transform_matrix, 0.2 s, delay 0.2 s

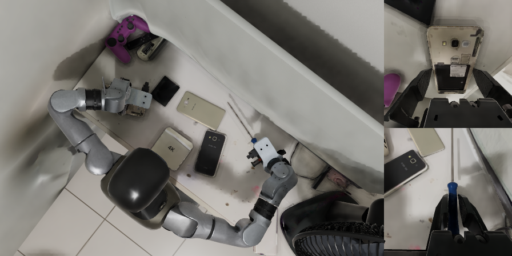R 310 -195 47, 27 60 -76, 94 -33 7, 17. L 173 233 28, -4 5 -100, -91 -41 1, 78. Camera 113 -88 1372, 9 7 -99, 60 -80 0
right matrix: 0.203 0.942 0.266 0.310 0.733 -0.327 0.596 -0.195 0.649 0.074 -0.757 0.047; gripper: 0.017
left matrix: 0.412 -0.911 -0.038 0.173 -0.909 -0.413 0.050 0.233 -0.062 0.014 -0.998 0.028; gripper: 0.078

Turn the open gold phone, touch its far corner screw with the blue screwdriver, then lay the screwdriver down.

right gripper: 0.000
left matrix: 0.108 -0.994 -0.018 0.177 -0.992 -0.109 0.061 0.235 -0.063 0.011 -0.998 0.030; gripper: 0.066
